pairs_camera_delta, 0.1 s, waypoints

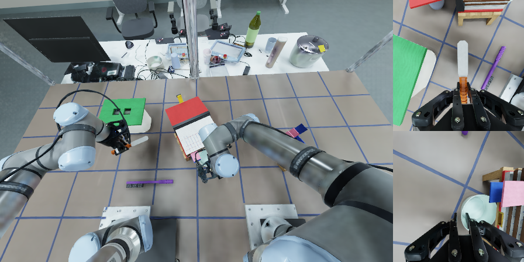R 89 188 740, -4 24 97, -43 -88 20, 26. L -357 79 677, 5 42 91, 43 81 -40, 21. Camera 810, -5 -42 -91

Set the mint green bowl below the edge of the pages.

R: position x=+0 y=-3 z=-12 rotation rx=-0.1 ry=+0.0 rz=+0.4 grip=+1 | L: position x=+1 y=+0 z=+0 rotation rx=+0.1 ry=-0.4 rz=+0.0 grip=-21
